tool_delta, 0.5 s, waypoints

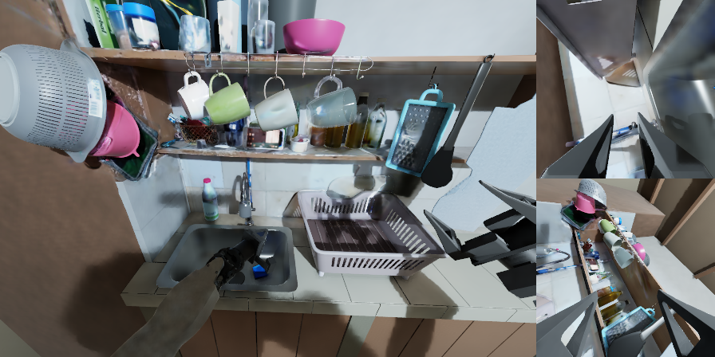R 329 180 276, -69 -51 52, 43 -86 -27, 89. L -7 491 525, 58 15 80, -25 97 0, 35. Base. Camera 742, 1 44 90, 100 -1 0

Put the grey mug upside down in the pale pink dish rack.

R500500500500500500500 L525411470537495508508 B500500500
